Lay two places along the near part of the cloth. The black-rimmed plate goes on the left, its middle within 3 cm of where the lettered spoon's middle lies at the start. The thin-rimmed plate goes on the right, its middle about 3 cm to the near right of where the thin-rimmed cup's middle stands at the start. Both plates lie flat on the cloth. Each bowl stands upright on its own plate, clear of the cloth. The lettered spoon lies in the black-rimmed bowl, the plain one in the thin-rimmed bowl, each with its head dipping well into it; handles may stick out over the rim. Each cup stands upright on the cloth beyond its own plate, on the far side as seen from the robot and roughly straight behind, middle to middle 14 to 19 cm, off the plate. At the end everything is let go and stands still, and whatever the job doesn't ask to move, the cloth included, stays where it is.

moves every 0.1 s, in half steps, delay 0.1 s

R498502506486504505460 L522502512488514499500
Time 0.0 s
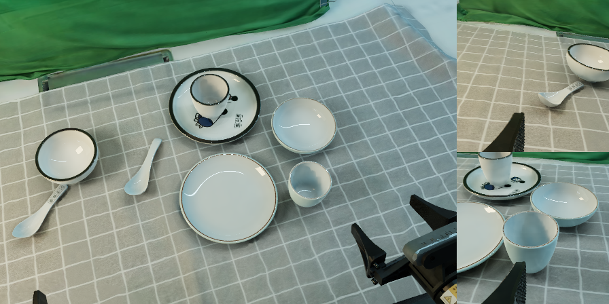C560 R555657312462533587591498541100 L419656279475524594595486529100

R499502512473508507460 L544502522475528499500
R496502530455518515460 L588500543459554499500
R494498546443526520471 L619496557451574499500
R490498566435538526483 L647498571448582502500
R489498580434546530495 L658500576451584505500
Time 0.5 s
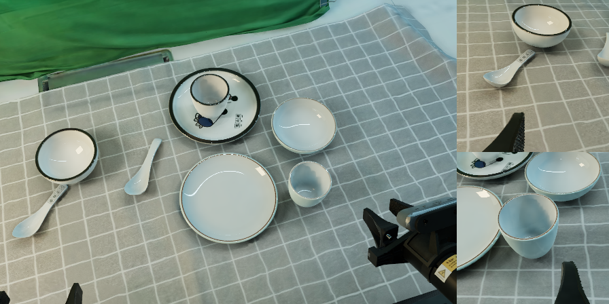C560 R554659316467555577594514531040 L433657286505547588599489500100

R487502594433554534500 L665500580461580508500
R483508601433558534500 L669498581469576508500
R481514607432562537500 L671500580479568509500
R481520607431568539500 L672500578487564509500
R481524601434570538500 L672502578496558507500
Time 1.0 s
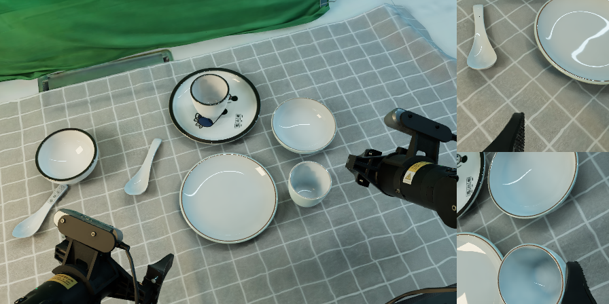C560 R551660336476581553590539480037 L467657303542569559586489451100

R481530594435570534500 L670502577500556506500
R485534569446558525500 L670500577507552504500
R487538546454544517500 L670502577510550503500
R494528521471524509500 L668504575515550500500
R498514508484512504500 L667506572518550496500
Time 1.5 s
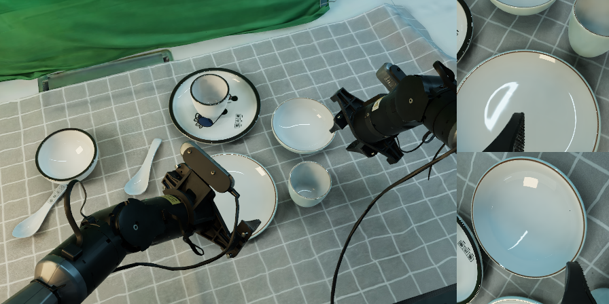C560 R547667352477593528565536433037 L501659320558570542563495422100

R501504502496506501500 L636512556514544494500
L607516540510538492500
L563512519505524495500
L532504505503514497500
L515498498499506498500
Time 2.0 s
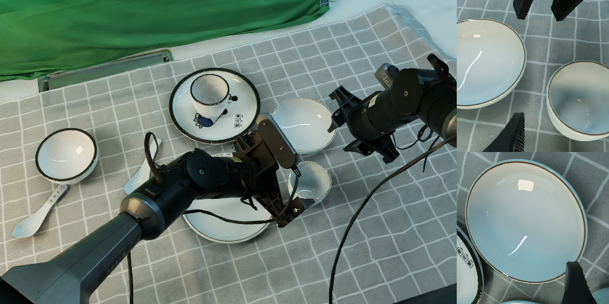C560 R547668352477594525562534430037 L524662331569565532541501409100

L511494497
L509496498
L507498496
L505500497
L505500497
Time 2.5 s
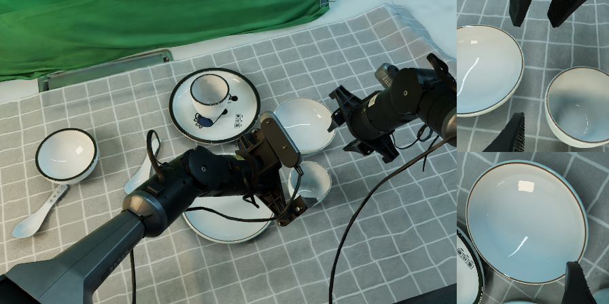C560 R547668352477594525562534429037 L525662331570565531540501408100

hold
hold
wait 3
R494532509
R485564519
R479580523
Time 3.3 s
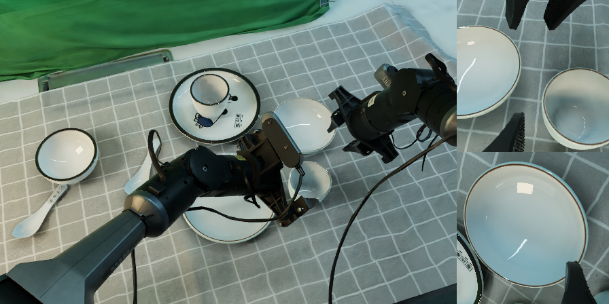C560 R547670353478594525562533429037 L525662331570565530539500408100

R478578521
R479560515
R482544512
R488526505
R491512502
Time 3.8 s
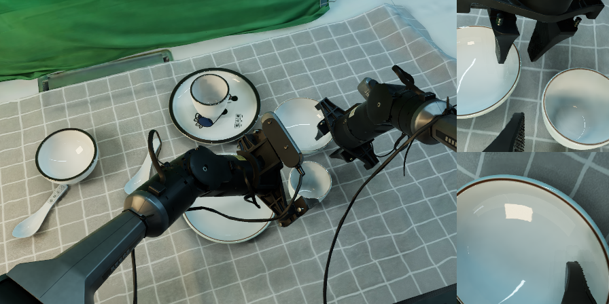C560 R544684357478594525561533428037 L525662331570565530539500408100

R494506498
R495504496
R495502496
R495502496
R495502496499498502464
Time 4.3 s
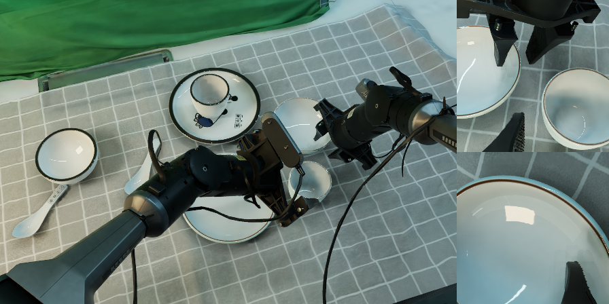C560 R544684357478594525562533429037 L525662331570565530539500408100

R496502499500500500464
R498500499500500500479
hold
hold
hold
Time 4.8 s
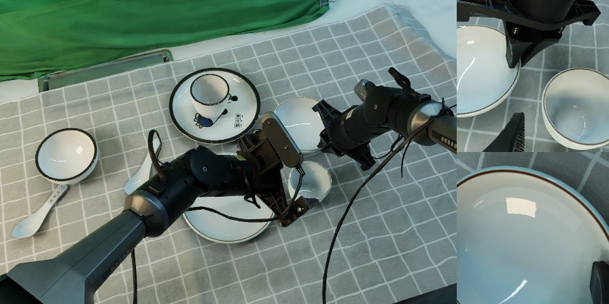C560 R543684357477594525562534429005 L525662331570565530539500408100

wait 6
R502480499
R504460499
R544440498500512500496
R582422502504522501496
R623424504506538502496
R645434502506544502496
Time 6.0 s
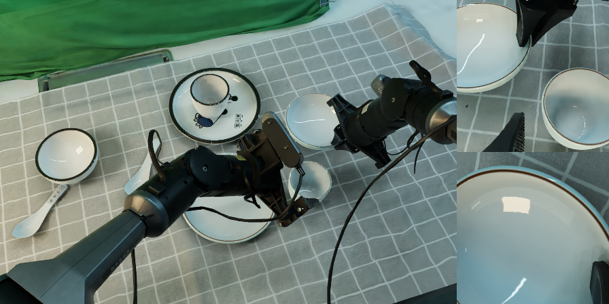C560 R551678356480595525556532424005 L525662331570565530539500408100

R635452497504544501496
R620464493502540501496
R591474494500530500496
R572478495502524501496
R551480497502518499496
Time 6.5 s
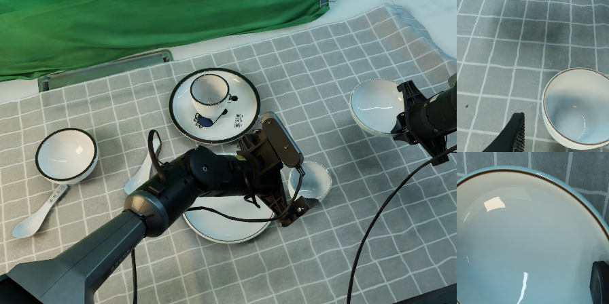C560 R575671355487595530533532411005 L525662331570565530539500408100

R539478502504514499496
R524480502504508499496
R515480504504504499496
R509480506
R506480508
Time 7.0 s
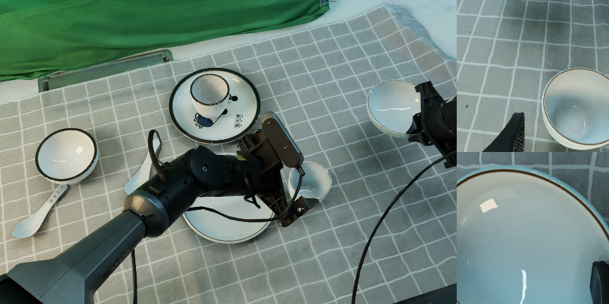C560 R581671354489595530527531409005 L525662331570565530539500408100

R506480508506502500496
R504480507506502500496
R505484505
R501490502
R501496502
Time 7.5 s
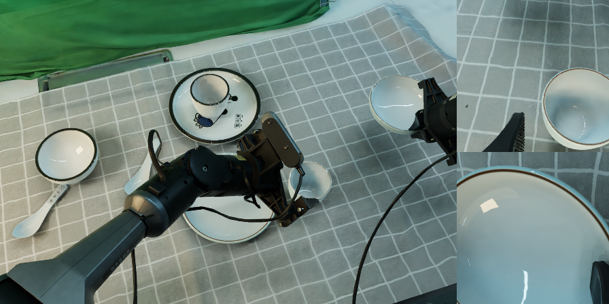C560 R581669355490594532527533410005 L525662331570565530539500408100

hold
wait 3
L517532507
L536564514
L545580518
L542578522
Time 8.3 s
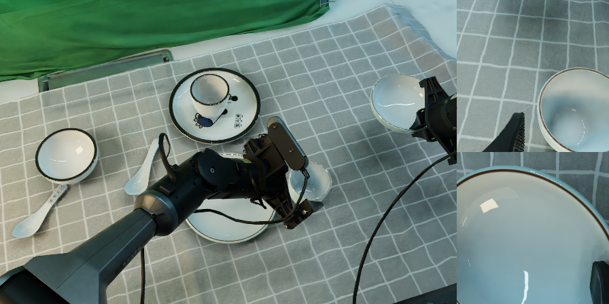C560 R581669355490594532527534410005 L529668331571565528539498408100

L530556521
L522536518
L511516513
L503504511
L500498508
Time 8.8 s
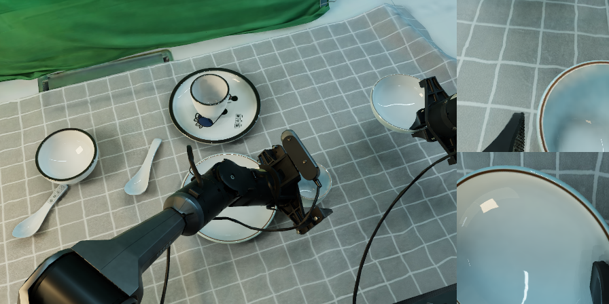C560 R581669355490594532527534410005 L534679333571565528539497408100

L498496508
L498498508
L498498506
L498498506502498501460
L499500504502500501460
L499500502500500500460
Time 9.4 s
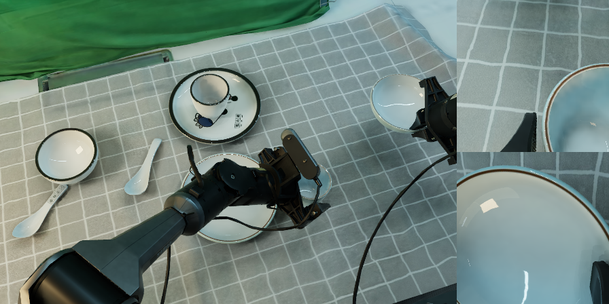C560 R581669355490594532527534410005 L534678334570565530539499408073

L498500499500500500460
L498500499500500500460
L498500499500500500460
hold
hold
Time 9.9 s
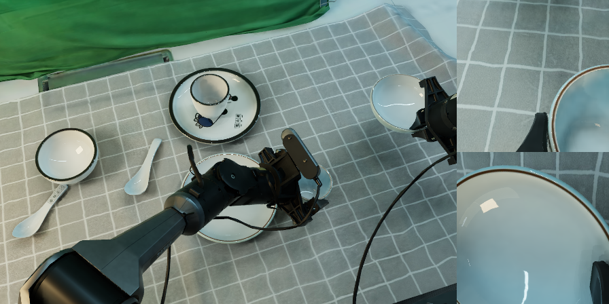C560 R581669355490594532527534410005 L534678334570564530539499408073

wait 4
L499480502
L499458504
L495440550500486500490
L493424593502476499490
L488436636503464497490
L480468658501456498490
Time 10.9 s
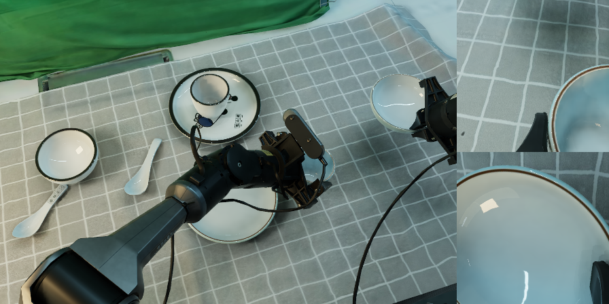C560 R581669355490594532527534410005 L535669345567564537548500412073

L477504647498454499490
L478524627498454499490
L485534585498464499490
L491536556500472500490
L497530526500484500490
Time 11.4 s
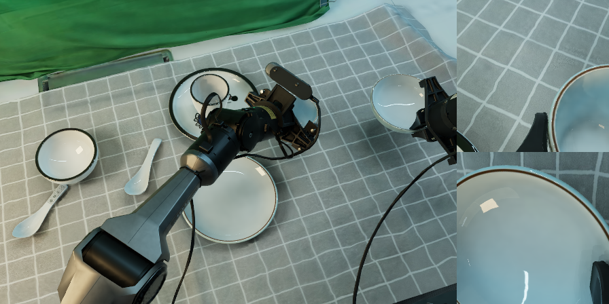C560 R581669355490594532527534410005 L530676369554566553571499430073

L503518513502492499490
L508498508507498498490
L507498506
L505498504
L505498504
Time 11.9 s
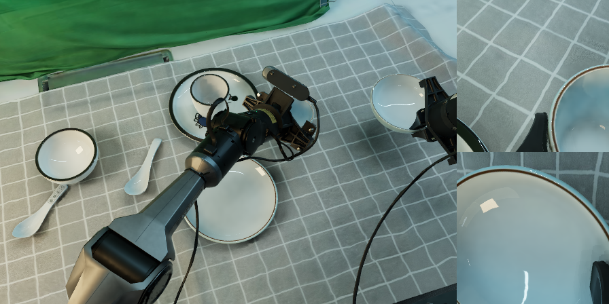C560 R581669355490594532527534410005 L530678370552566555573499432073

L505498504
L505498504
L504498501
hold
hold
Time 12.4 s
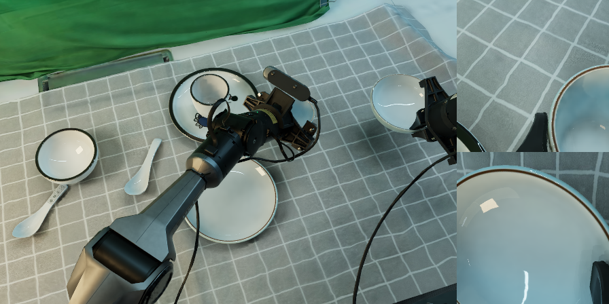C560 R581669355490594532527534410005 L530678371552565555573499432073

hold
hold
hold
L493486494500500500527
L487472488498500499527
L473456468506506508523
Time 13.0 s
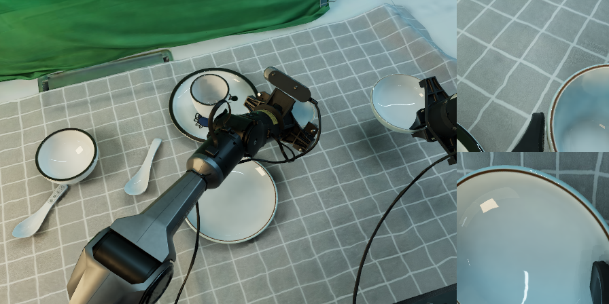C560 R581669355490594532527534410005 L530679370552566555573500432095

L461438454515514512500
L439444425524526527500
L423460402529536539500
L406480381530542550500
L398494371531544552500
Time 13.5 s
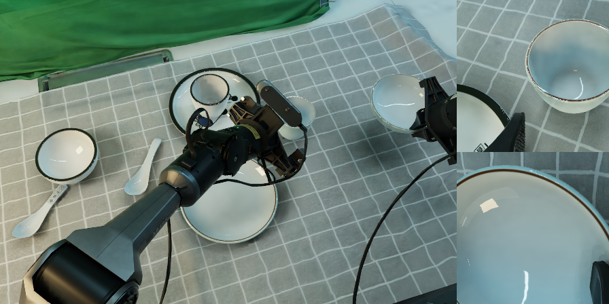C560 R581669355490594532527534410005 L519671355549568555559520422099

L396500364533546553500
L397504360536546551500
L399508361538550552460
L399512361540552552460
L401516367545556554460
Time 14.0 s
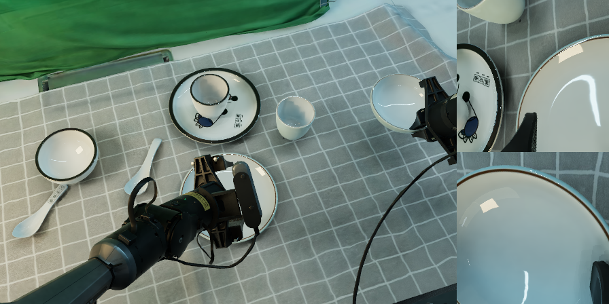C560 R581669355490594532527534410005 L495673323541573555511557418065

L405522370549558555460
L432524413545548548473
L459524454539536540490
L483512487523516521500
L492502498510504509500
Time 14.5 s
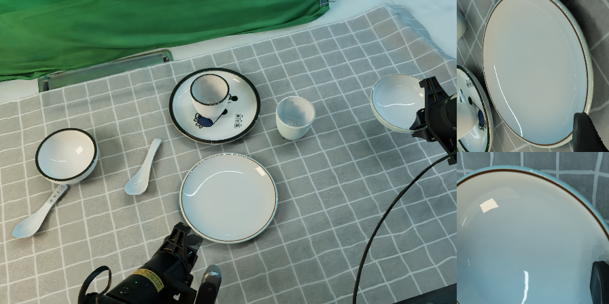C560 R581669355490594532527534410005 L483677306539568563466573442026

L496500499
L497502497
L497502497
L497502497
hold
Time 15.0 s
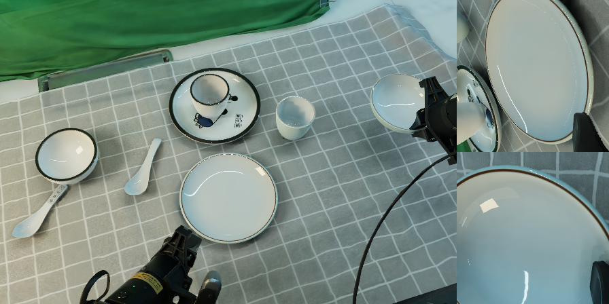C560 R581669355490594532527534410005 L482677306538567564465574443026

hold
hold
hold
hold
hold
hold
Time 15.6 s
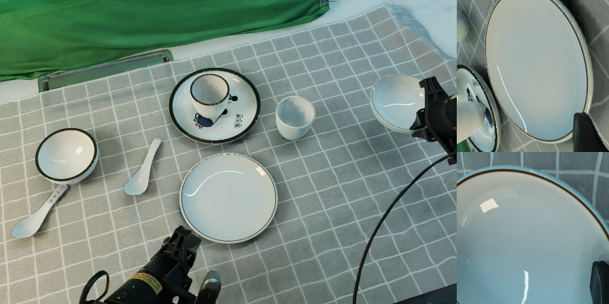C560 R581669355490594532527534410005 L482677306538568563465574442026

hold
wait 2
L508522515
L516544531
L525554544502502501500
L531548552506504500500
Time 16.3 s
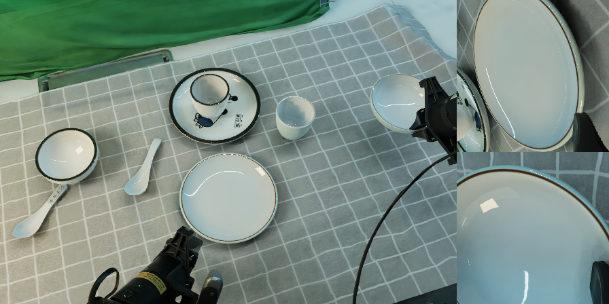C560 R581669355490594532527534410005 L483683308537570562465572440026

L531530548507502498500
L526520542507502498500
L522508535
L517504529
L511506520
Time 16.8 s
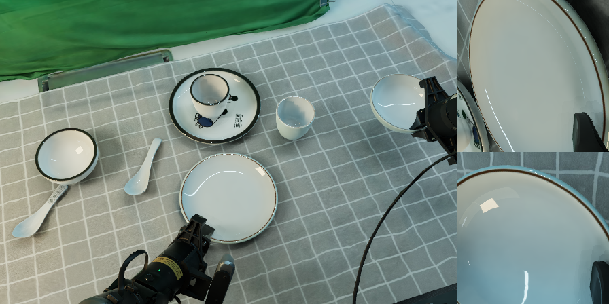C560 R581669355490594532527534410005 L488687315538568563466574442026

L507506512
L504506507
L503506505
L503506505
L503506505
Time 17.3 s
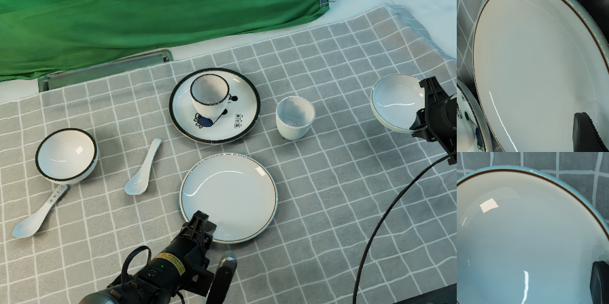C560 R581669355490594532527534410005 L488687316538567563466574442026

L500510500499502502484
L497512495499502502484
L495502495502500499483
L496494493505500497490
L496496491502502499491
